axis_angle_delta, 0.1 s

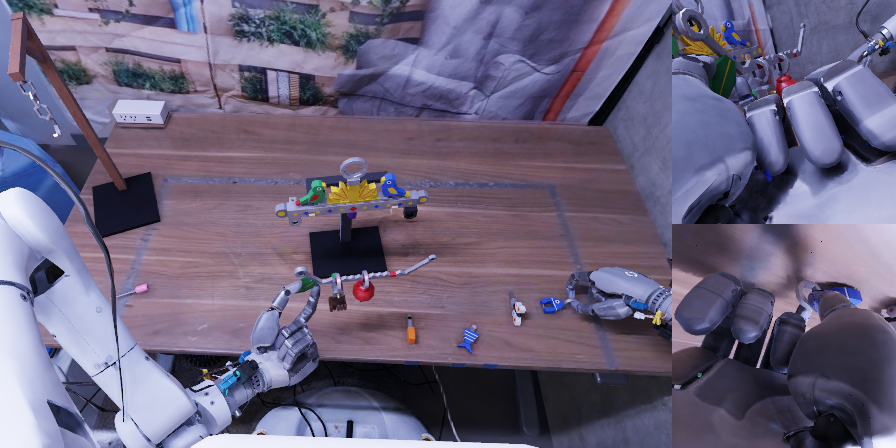R 466 -468 26, 1 36 -93, -100 3 0, 3, tips -42 -159 233, -42 -168 233, -19 -135 143, 4 -133 146, 21 -137 140. L 364 81 222, 58 -46 67, 15 -75 -65, 22, tips -78 151 215, -80 184 217, -35 141 113, -14 141 110, 7 145 107. Camera 30 10 881, 58 4 -81, 6 -100 0

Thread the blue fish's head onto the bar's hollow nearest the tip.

right position: 0.0 0.0 0.7; gripper: 0.0; middle: 0.0 0.0 0.0; ring: 0.0 0.0 0.0
left position: 0.0 0.0 0.0; rotation: 0.61 -0.73 0.32 0.1; gripper: 0.0; thumb: 0.0 -0.1 0.0; index: 0.0 0.1 0.0; ring: 0.0 0.0 0.0; little: 0.0 0.0 0.0
